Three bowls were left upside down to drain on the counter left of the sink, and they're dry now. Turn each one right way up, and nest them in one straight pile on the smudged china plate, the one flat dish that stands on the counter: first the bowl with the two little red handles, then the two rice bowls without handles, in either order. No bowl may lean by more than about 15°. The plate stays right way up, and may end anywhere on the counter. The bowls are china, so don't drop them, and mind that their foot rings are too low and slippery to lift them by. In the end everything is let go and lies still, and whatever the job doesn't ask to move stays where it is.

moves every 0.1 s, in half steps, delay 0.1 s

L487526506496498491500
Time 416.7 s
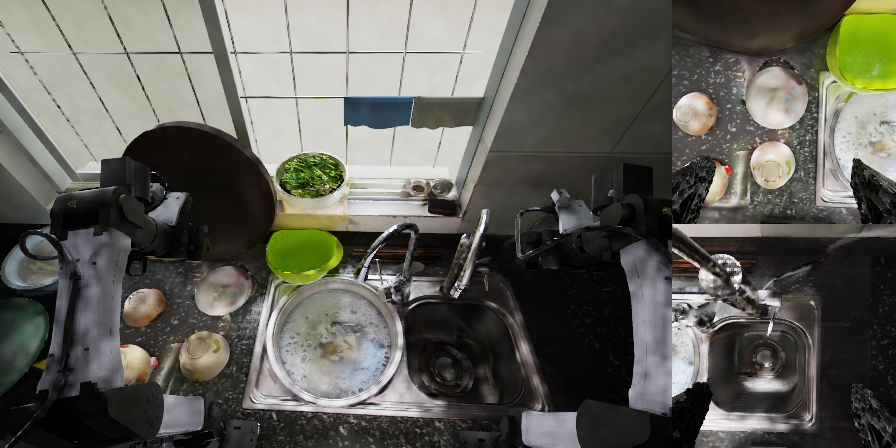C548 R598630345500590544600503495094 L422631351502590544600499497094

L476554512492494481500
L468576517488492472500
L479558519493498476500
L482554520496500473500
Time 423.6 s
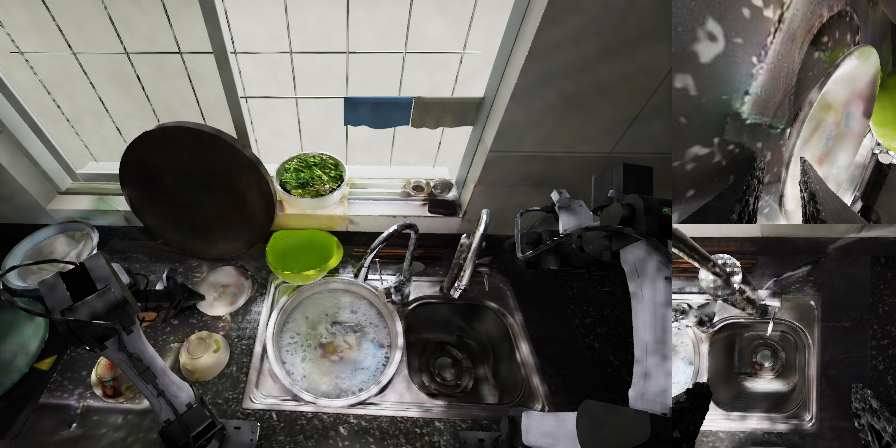C548 R598630345500590544600503495094 L404702363562569538560427534027

L503500498
L503500498
L503500498
L503500498
L503500498
L503500498
L503500498
hold
L502500499499500498474
L502500499500500500474
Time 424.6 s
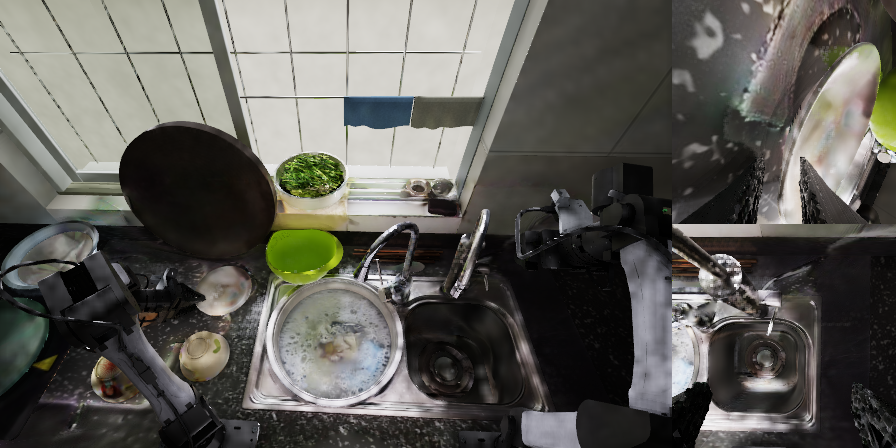C548 R598630345500590544600503495094 L404702362563568537559427535018

L500500500500500500491
L495508496496500505494
L495508496496500505494
L495508496496500505495
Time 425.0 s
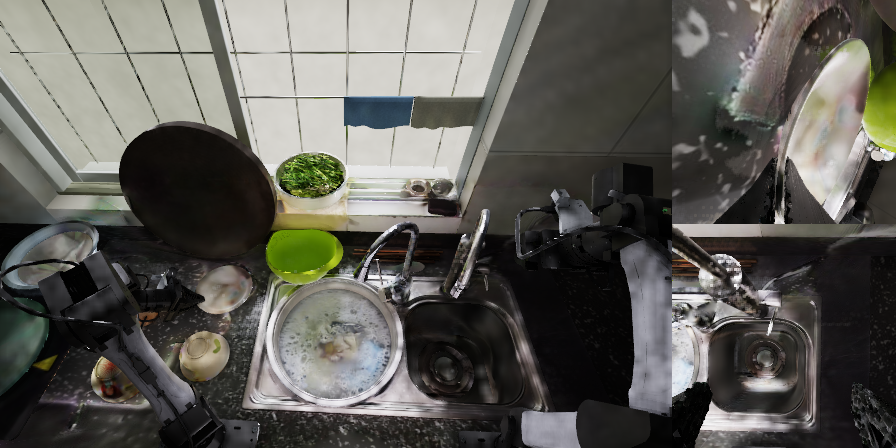C548 R598630345500590543600503495094 L405701363564566538557425534007

L495508496496500505495
L495508496496500505495
L495508496496500505494
L495508496496500505494
L495508496496500505494
L495506496
L495506496
L495506496
L495506496
L495506496
L495506496
L495506496
L495506496
L496506498
L496506498
R487498492503492493500 L502476503503500498495
R473496482508486487500 L511446509508500490495
R464494474512480482500 L518418515511498485495
R472486473513482481500 L519412516513498484495
R469480470517480479500 L523386516521496478495
R463484468516476474500 L524362520531494471495
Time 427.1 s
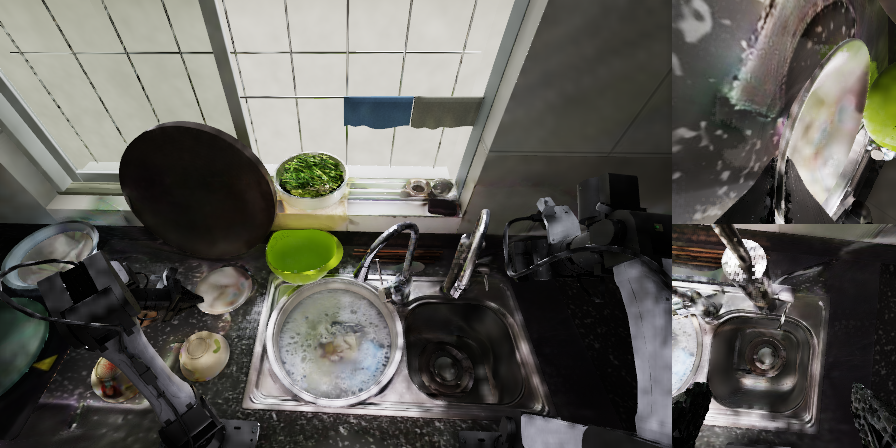C548 R592631341500589546600498504094 L405699361564569535557427538007

R460490467514476475500 L522354521536494468495
R457488459517474476500 L532352507538494464495
R455490456520472476500 L544358489537494462495
R467492467516480481500 L541376488534494464495
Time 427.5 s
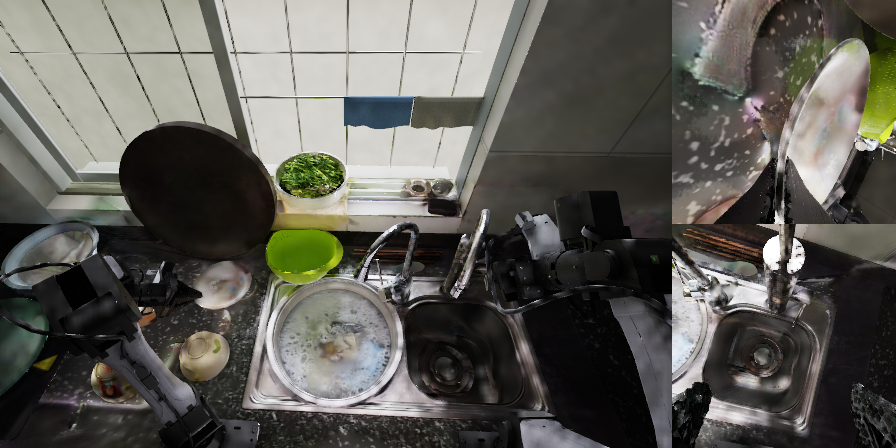C548 R582630335500586551597488521094 L407690360566565536554424536007

R469494466516480484500 L547376479535496466495
R467498467516478484500 L552376473537498466495
R472500473512482486500 L547388479534496469495
R471502469514482488463 L558390479534500471495
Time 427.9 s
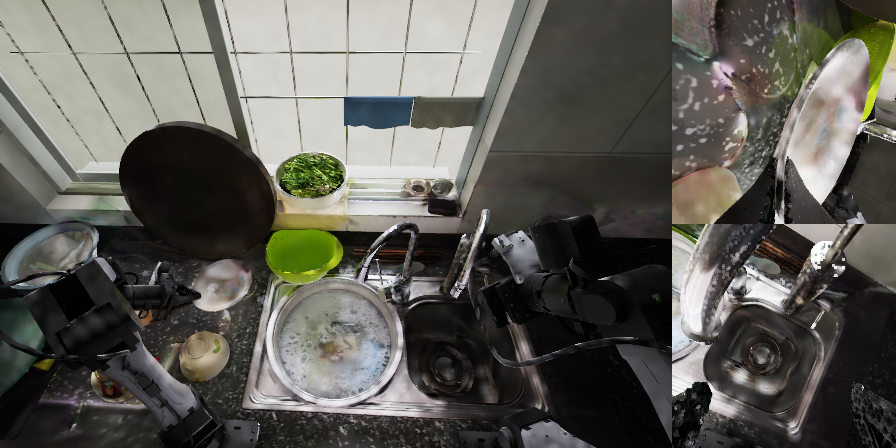C548 R573631328496583555590480538094 L411681354570561537551421533007

R471506466512480486463 L570396478530504474495
R473510468509482489481 L568404482528504473495
R477510467508480487478 L574408477526508477495
R478516462506478484479 L584414473522512479495
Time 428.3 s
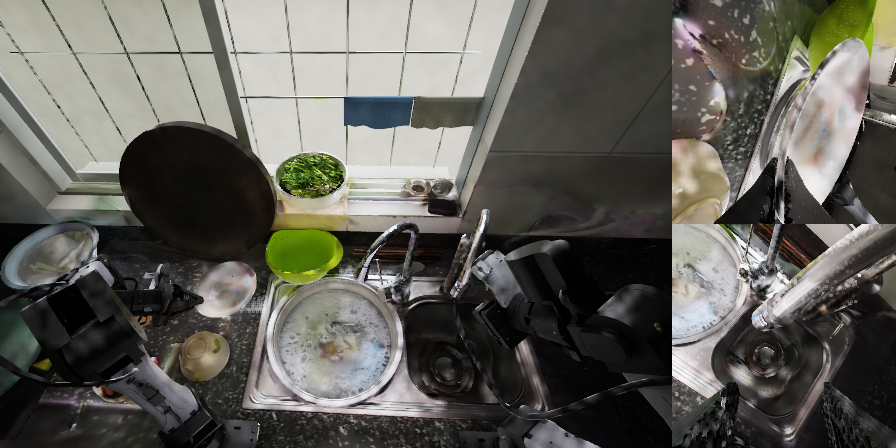C548 R566633322490582557581474552052 L417675348572559536552419529007

R483518465504482485489 L577422478519510479495
R478520469503482483500 L583424476517512479495
R470524475503480480500 L588430475514512478495
R475520478503484480500 L580436478514510478495
